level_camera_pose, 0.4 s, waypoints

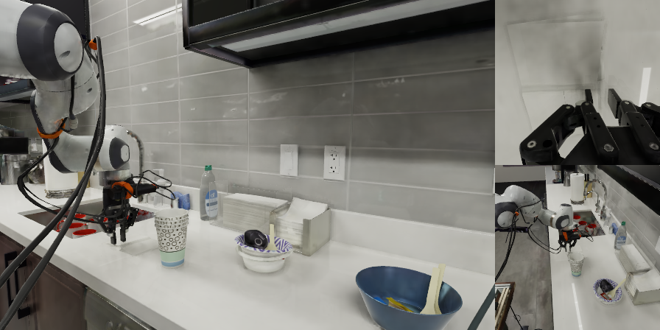R -400 322 871, 0 100 0, -61 0 -79, 28. Camera 353, 0 11 99, 100 0 0
R400581468500600500439500421028

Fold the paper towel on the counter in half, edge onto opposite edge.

R400560468500600500438500422060
